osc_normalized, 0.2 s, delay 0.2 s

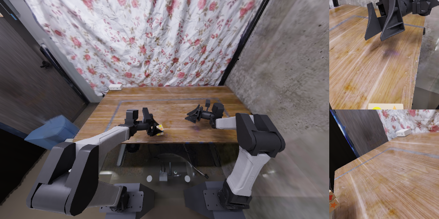R 443 -134 110, 40 91 -8, 83 -40 -39, 74. L 342 75 115, 29 -90 -34, -95 -32 4, 46. Camera 11 36 644, 69 0 -72, -2 -100 -1

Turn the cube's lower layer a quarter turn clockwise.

[0.060, 0.015, -0.007, 0.121, 0.190, -0.036, -1.00, 0.169, -0.033, 0.006, -0.145, 0.169, 0.070, 0.19]
